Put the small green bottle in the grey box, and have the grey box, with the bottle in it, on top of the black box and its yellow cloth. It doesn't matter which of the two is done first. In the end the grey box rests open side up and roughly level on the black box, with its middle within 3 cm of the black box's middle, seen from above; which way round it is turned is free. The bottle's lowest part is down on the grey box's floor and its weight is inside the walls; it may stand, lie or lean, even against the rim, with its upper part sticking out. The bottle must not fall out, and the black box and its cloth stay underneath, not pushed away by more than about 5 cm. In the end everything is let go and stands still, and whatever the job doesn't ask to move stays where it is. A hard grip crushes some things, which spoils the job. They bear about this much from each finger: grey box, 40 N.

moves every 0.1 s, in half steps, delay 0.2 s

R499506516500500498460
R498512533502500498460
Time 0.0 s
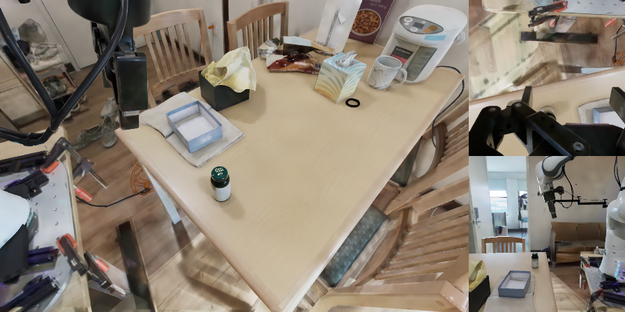C551 R461554311473596490450495586088e367455292

R495524566503498495460
R494536592503500493467
R491550625504500489477
R491560646504500489486
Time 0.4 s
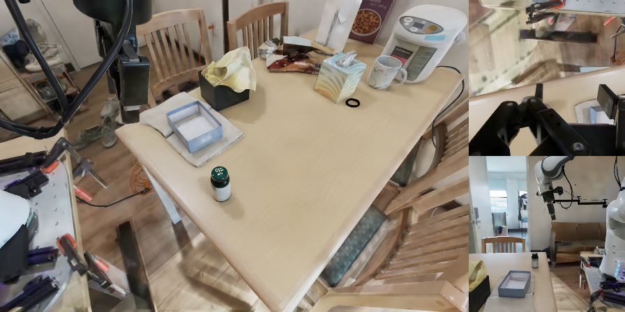C551 R461555315474596491448494586060e367455292

R488566663506500487495
R487568669506500487500
R489570670506500487500
R489570670506500487500
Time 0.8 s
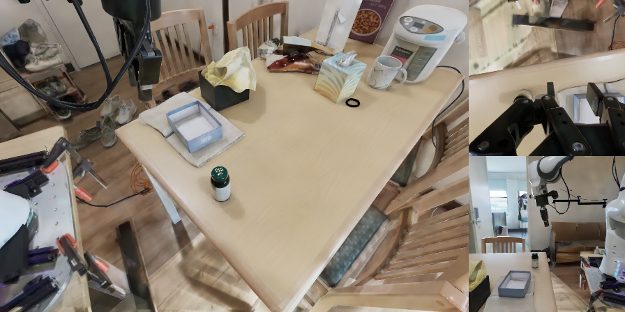C551 R460563337480598492446496584042e370455296

R491570670506500489500
R491570672506500489500
R495574671506500489500
R500578673506500489500
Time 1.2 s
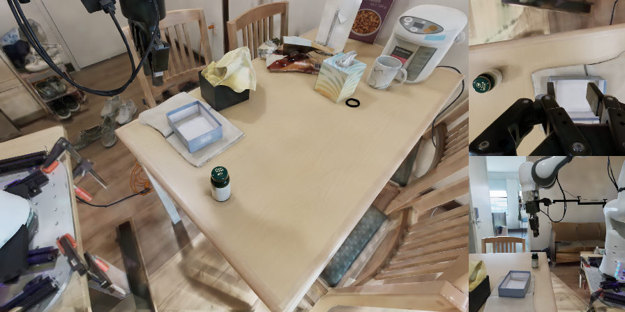C551 R457573362488599495443498582041e377455303

R501598658506500489500
R505618643506500489500
R509630608504500489500
R512634579502500489500
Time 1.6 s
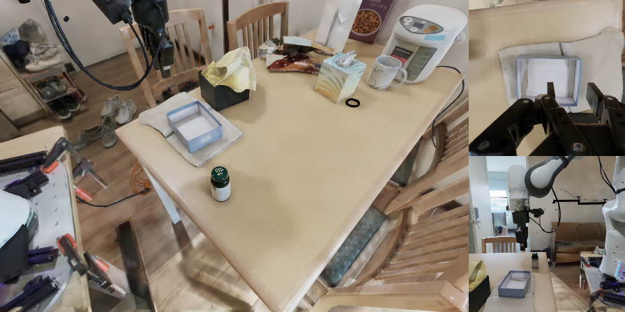C551 R455583384494600498441498581041e385457312

R515622550501500492500
R514606532
R514578520
R515554514
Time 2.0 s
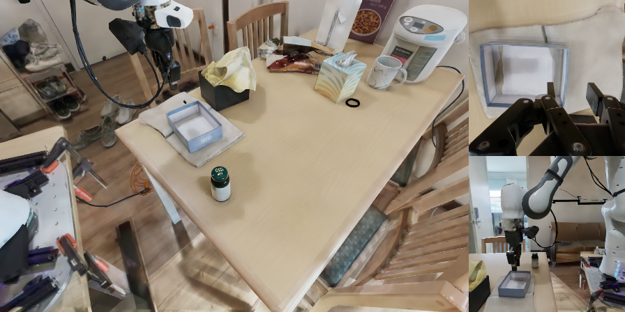C551 R454604398498600501440498580041e397464326

R514530510
R514512508
R513504504
R511500502
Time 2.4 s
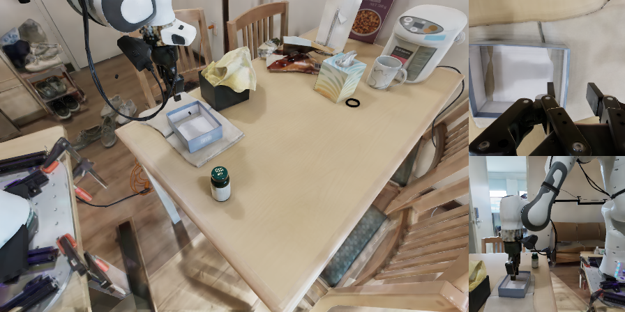C551 R454613399498600501440498580041e402468330

R511500502
R510500500
R508502501
R504502501
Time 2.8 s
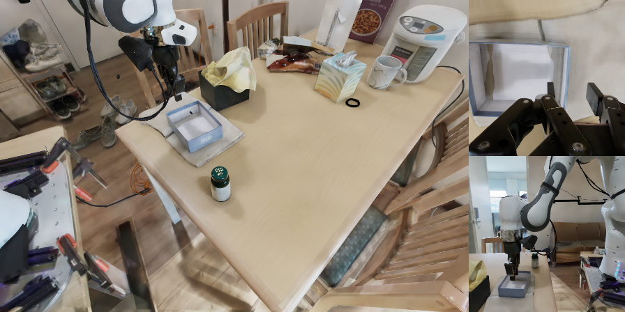C551 R455613400499600501441499580041e402468331

hold
hold
hold
hold
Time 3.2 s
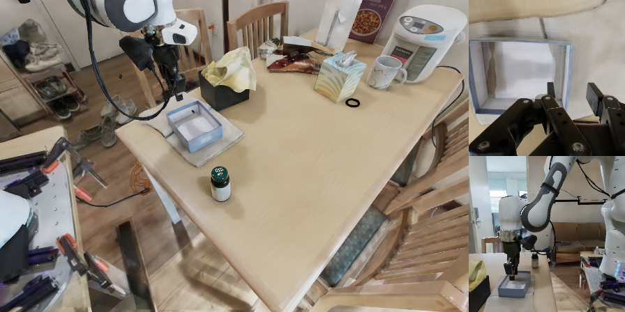C551 R456613400500600500441500581041e402469331

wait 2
R499518506
R500536512500502502500
R499570516
R501598520498504502500
R501604516
R502602512
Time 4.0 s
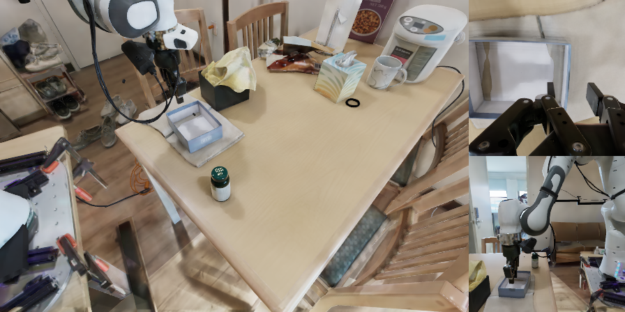C551 R455617401500600501441500581041e404471334

R503578508
R505556505
R507528505
R505510505
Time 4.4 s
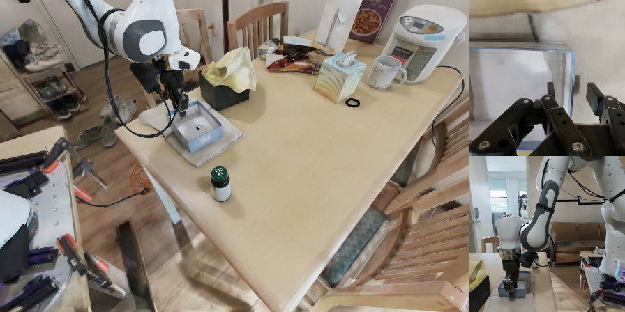C551 R455632402499600500442500582041e410479341

R505500503
R502496502
hold
hold
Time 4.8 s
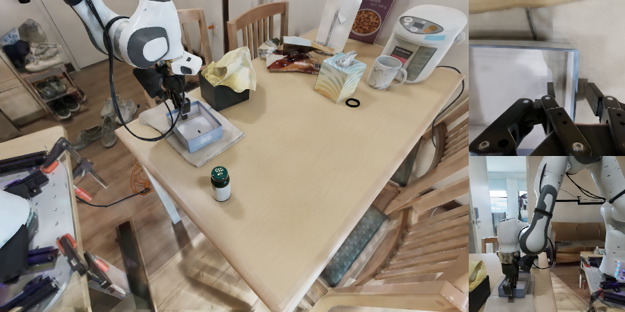C551 R456635403499600500442500582041e412481343

hold
R500498498500500500460
R500498498500500500460
R498498498500500500462
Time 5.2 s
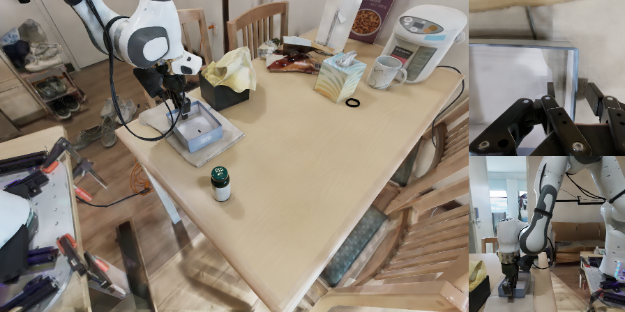C551 R456635403499600500442500582040e412481343

R498498498500500500471
R498498498500500500481
R498498498500500500490
hold
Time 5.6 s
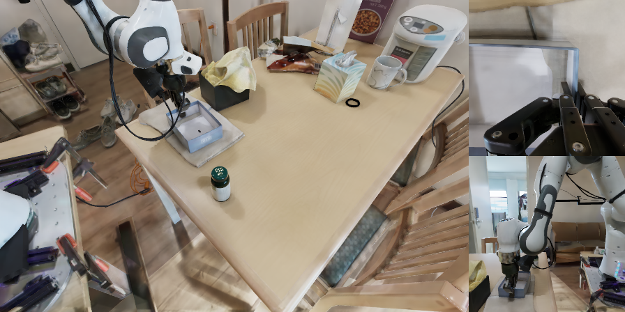C551 R456635403499600500442500582006e412481343

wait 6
R500482498
R500466498
R500430498
R497402496
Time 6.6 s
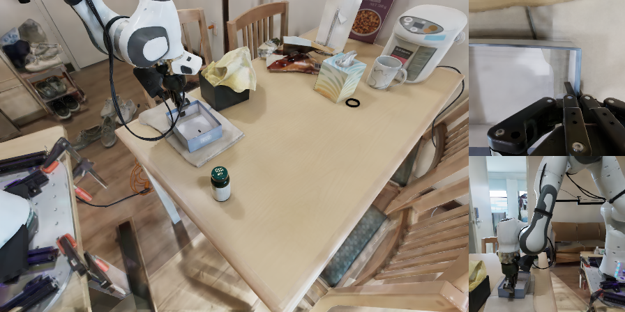C551 R456634403500600500442500582003e411481342

R493360493
R488330490
R490308500499496504497
R491298508499492504497
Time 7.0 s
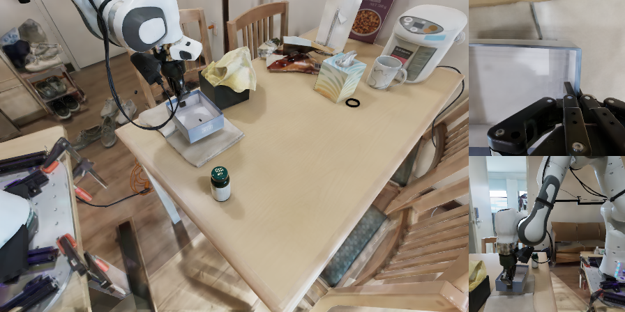C551 R458622404502600500442501582003e407475338

R509326549501484506497
R526356593501478508497
R549414640502474510497
R564464671500472512497
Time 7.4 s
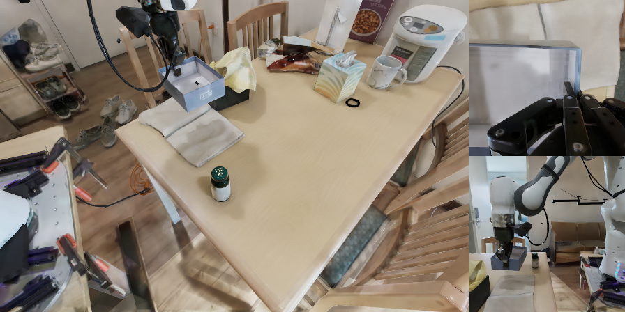C551 R459594407504600499440503580003e397465329

R574508690500470512497
R582536701498470513497
R575574674498472511497
R566602645497476509497
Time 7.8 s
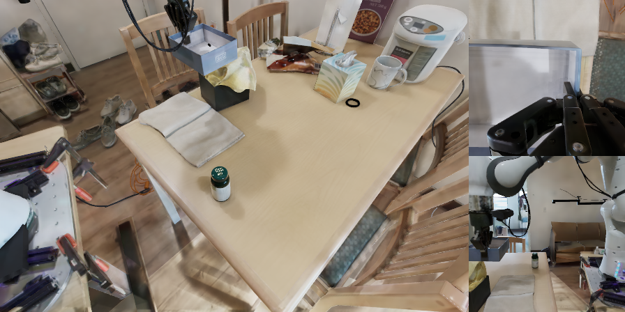C551 R466582428504600501432502573003e401471335

R547616595497482509497
R531616560497486507497
R520592533499490506497
R514566522501490504497
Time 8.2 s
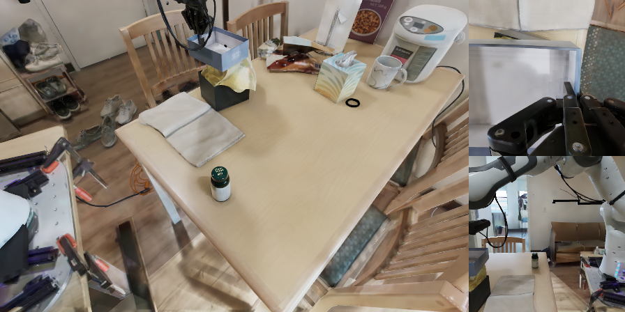C551 R474594446502600500426501568003e411487349

R512536520503492504497
R509518519503492504497
R509510517502492502497
R507508515502492502497
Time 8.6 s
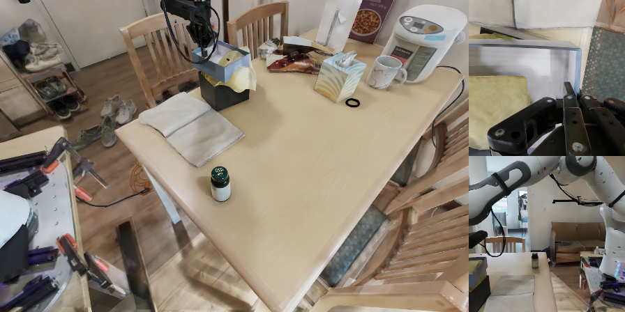C551 R475604447501600499426501567003e414494353

R506510513503492504497
R504512511503492504497
R504512510503494504497
R501510508
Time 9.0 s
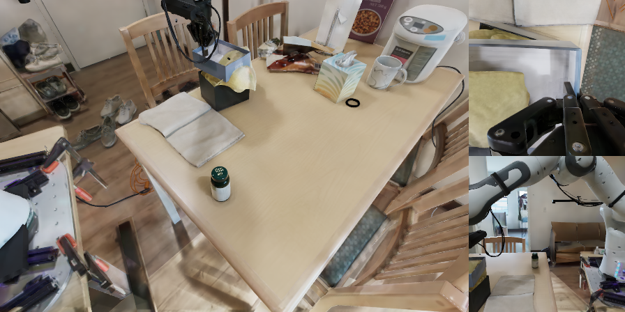C551 R475603448501600499425501566003e415495353

R501506506
hold
R496498501
R496496499
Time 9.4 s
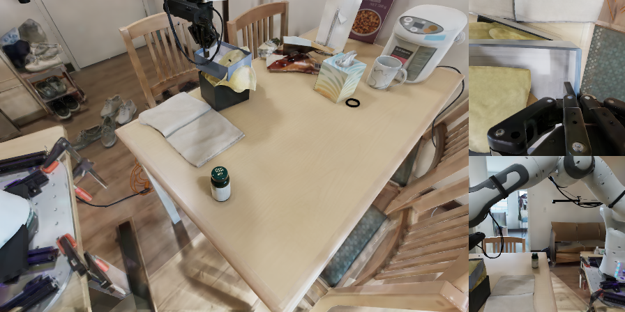C551 R476605449501600499423501564003e415497354

R496496499
R495496497
R495496497
R495498497
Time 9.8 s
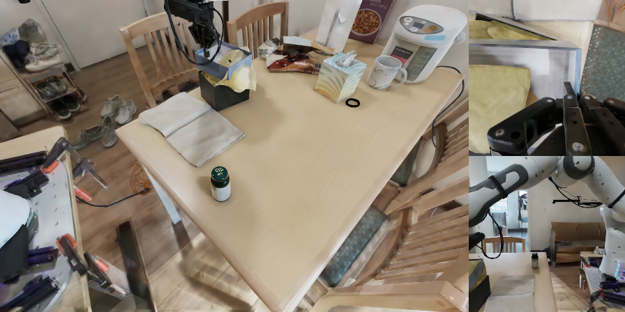C551 R476605449500600500424500564003e416497354

R495498497
R495498497
R497498496
R497498494
R499498494
R497498494
R497498494
R497498496
R497498496
R497504496
R497510496
R497514496
R500518498
